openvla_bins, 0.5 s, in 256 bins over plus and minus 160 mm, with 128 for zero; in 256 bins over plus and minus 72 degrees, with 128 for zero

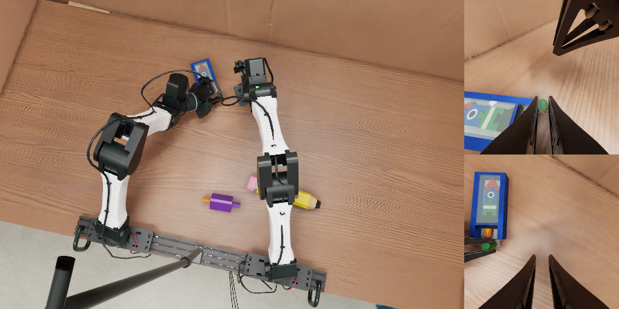R 52 -213 1189, -13 -22 97, 94 -33 5, 20. L -47 -196 1218, 79 -24 57, 43 88 -22, 13. Camera 1172, 0 -24 -97

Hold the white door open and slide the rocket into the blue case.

128 128 128 128 128 128 50 128 128 128 128 128 128 23
